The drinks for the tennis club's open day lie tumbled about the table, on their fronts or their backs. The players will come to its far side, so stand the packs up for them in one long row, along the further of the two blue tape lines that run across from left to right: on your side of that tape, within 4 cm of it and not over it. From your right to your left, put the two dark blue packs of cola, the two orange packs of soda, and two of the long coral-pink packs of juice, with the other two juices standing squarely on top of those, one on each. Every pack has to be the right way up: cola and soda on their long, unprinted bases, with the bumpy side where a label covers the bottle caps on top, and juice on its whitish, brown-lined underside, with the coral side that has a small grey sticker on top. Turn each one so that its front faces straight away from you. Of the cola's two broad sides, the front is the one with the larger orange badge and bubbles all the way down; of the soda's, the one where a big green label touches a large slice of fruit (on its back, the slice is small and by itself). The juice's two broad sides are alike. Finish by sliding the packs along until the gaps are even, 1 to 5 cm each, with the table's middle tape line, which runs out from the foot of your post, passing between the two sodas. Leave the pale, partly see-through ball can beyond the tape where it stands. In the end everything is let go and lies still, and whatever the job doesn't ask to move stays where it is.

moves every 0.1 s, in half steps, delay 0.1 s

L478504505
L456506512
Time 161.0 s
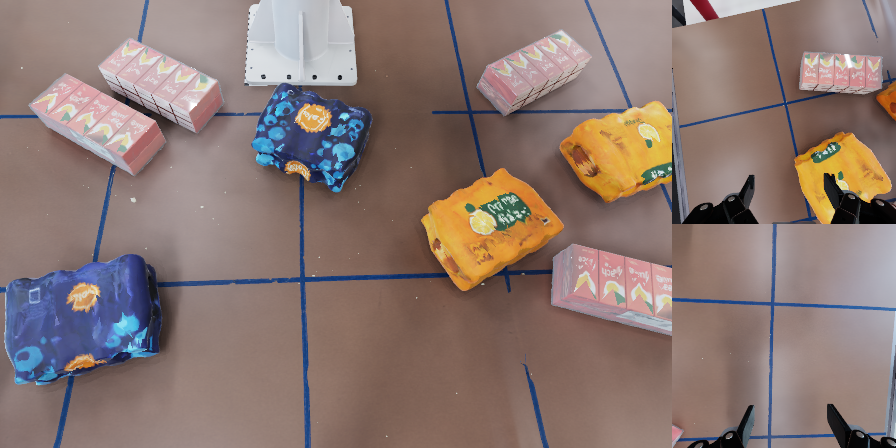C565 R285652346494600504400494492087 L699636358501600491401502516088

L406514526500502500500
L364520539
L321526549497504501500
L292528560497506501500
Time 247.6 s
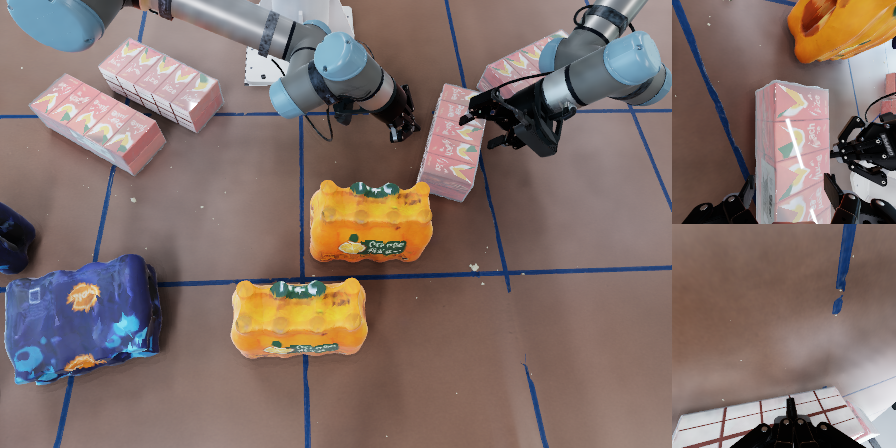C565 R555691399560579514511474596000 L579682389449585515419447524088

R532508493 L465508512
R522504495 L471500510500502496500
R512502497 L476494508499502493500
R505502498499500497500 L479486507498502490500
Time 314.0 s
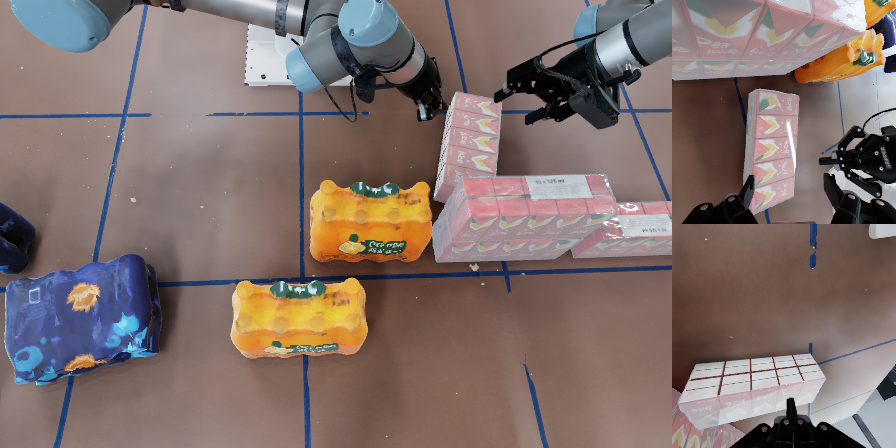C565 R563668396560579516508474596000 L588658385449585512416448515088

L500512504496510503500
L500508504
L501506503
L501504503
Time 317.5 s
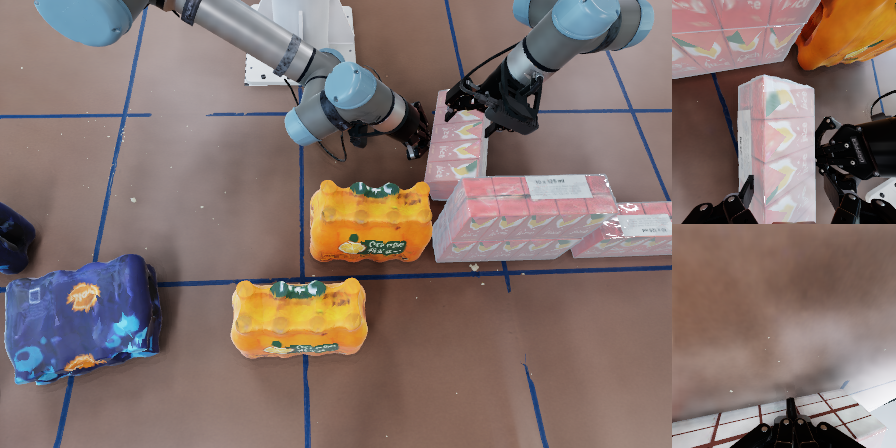C565 R564694393567573516503477597000 L573675388475597506406475521088

R472500508 L450478512494500475500
R456498512 L452482512493500477500
R446500516 L453484511493500477500
R415484515 L449488513492500474500
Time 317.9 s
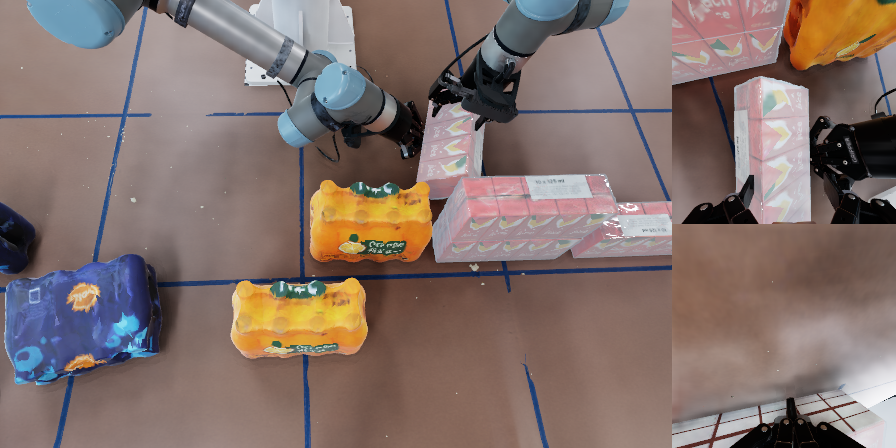C565 R561694394569571516502477597000 L567672389486599504404486522088

R390468512 L445492513493500472500
R369452510 L439490515495500478500
R355438506 L434488517497500483500
R360432499 L427488518498500490500
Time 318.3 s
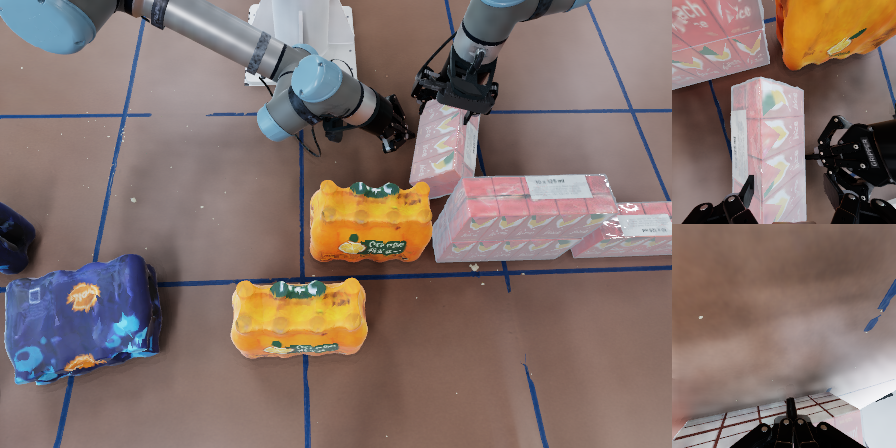C565 R550691395569571516502477597000 L561672391497600501403497522088

R372432498 L422490520
R397440497 L415494519
R419448494 L413500520
R426440473500508504517 L432472516
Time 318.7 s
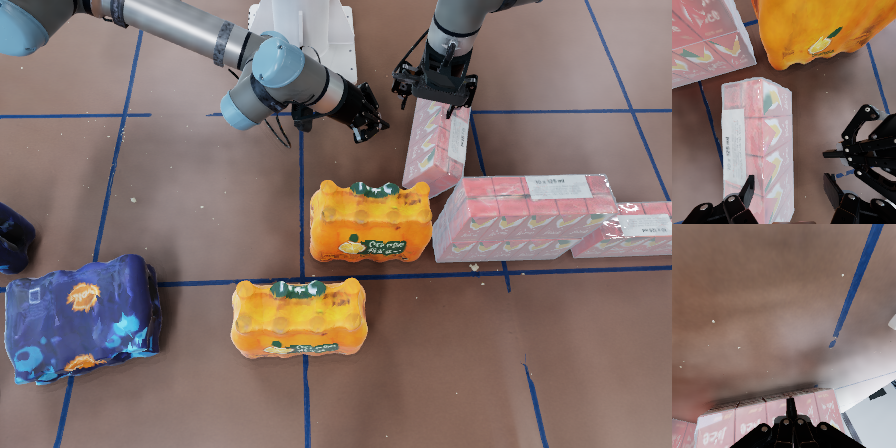C565 R536684395569571516502477597000 L553671393500600500403500522088

R427430454498516508517 L455442511
R407402417498536519540 L499424506500504500500
R387376388496554527540 L535412501500506500500
R373358368495566533540 L565428498500508500500
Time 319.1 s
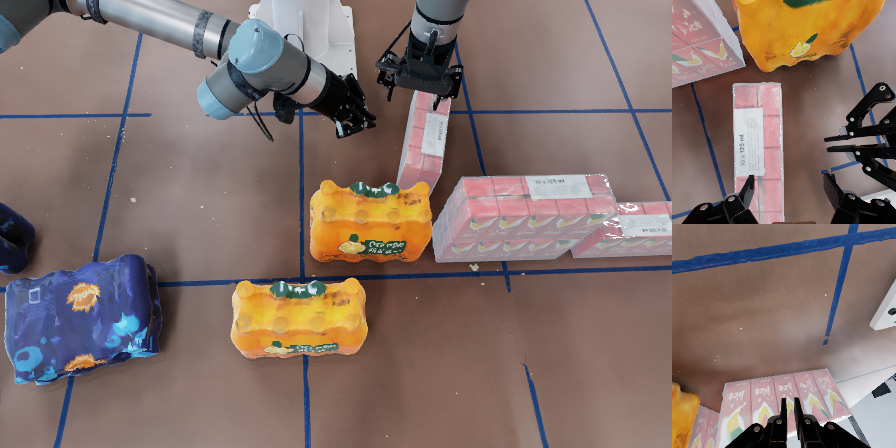C565 R528676392568572513506477597012 L546667395500600500403500522088

R362348358495574538540 L583448498500506500500
R376364374496562531540 L568468497
R391384394497550525540 L547482498
R421420429498534517536 L528490498
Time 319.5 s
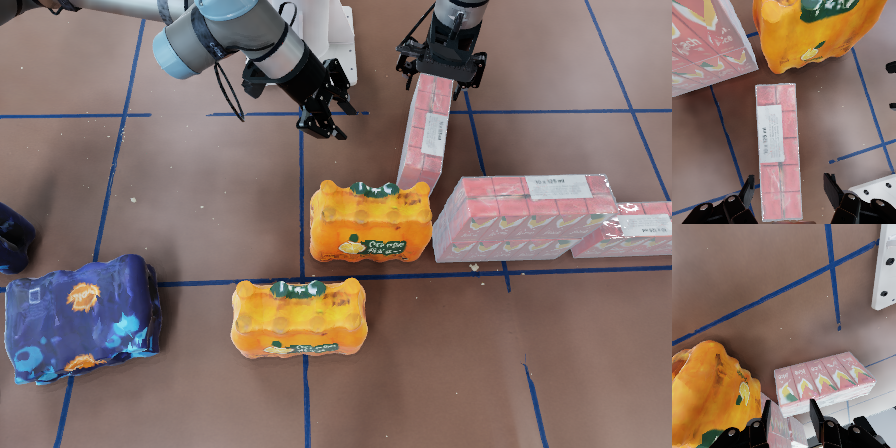C565 R513658374557582492537482591053 L555659395500600500403500525088

R448452455499520511531 L514494498
R469474476499512506519 L505496498
R481488489499506502508 L501496498
R487494494
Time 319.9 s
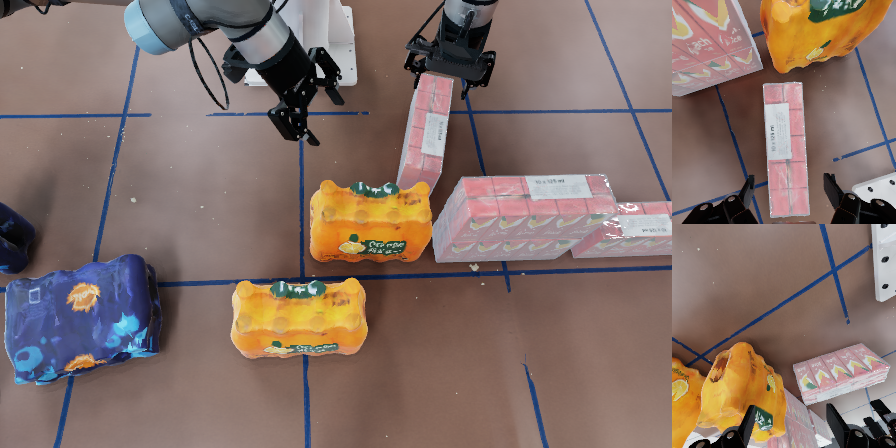C565 R506650367552584486547485587086 L557658395500600500403500526088

R490496497
R494498499
R496500500
hold
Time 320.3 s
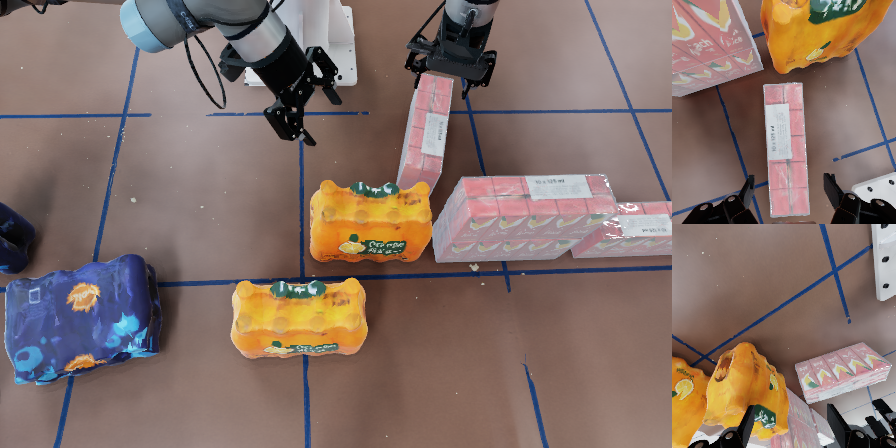C565 R505650367552584485548486586087 L557658395500600500403500526088

hold
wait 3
L502514492500498500500
L499528484500494500500
L498560477500492500500
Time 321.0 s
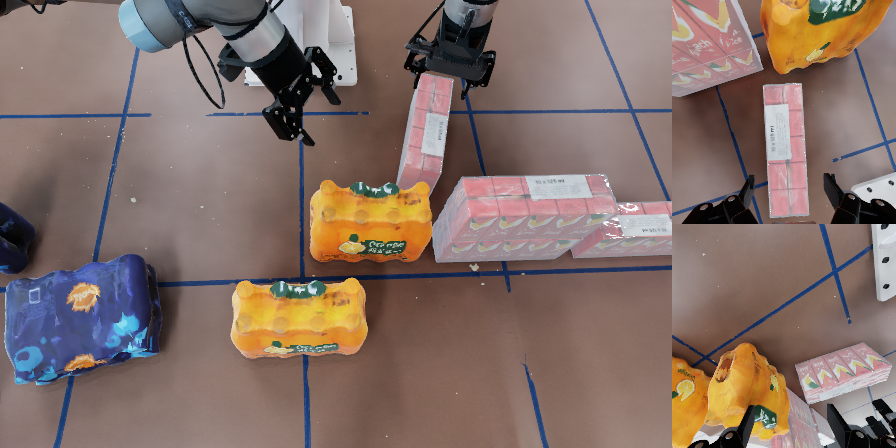C565 R504650367552584485548486586087 L557658394500600500403500525088

L496590471499490502500
L498614477499492502500
L499632484
L499622493
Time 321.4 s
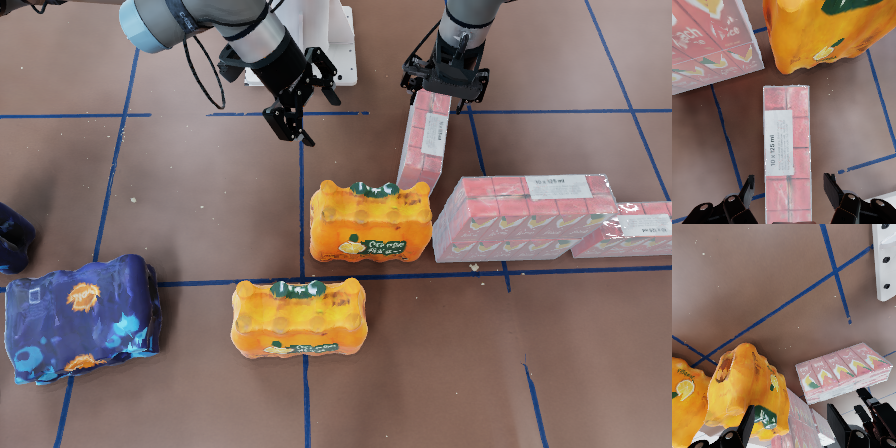C565 R505650367552584485548486586087 L557668391500600500402500522088

L502608496
L501574498
L500548500
L500526500500500500469
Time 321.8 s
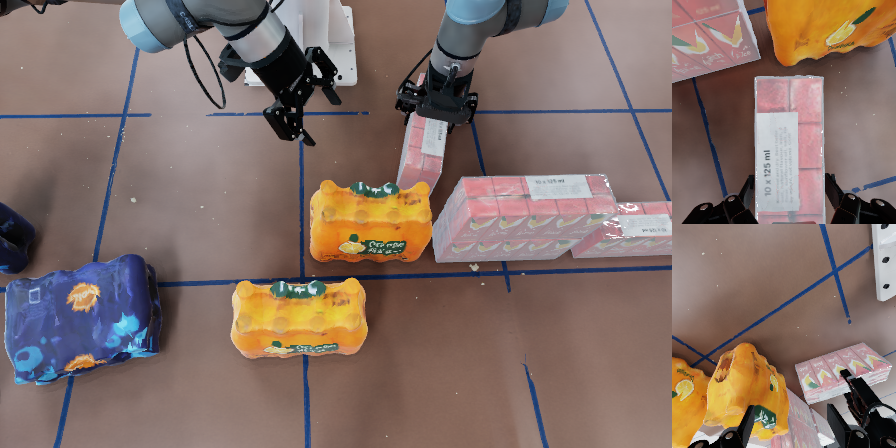C565 R505650367552584485548486586087 L556681391500600500402500521088

L500512500500500500469
L500504500500500500469
hold
L500474500500500500483
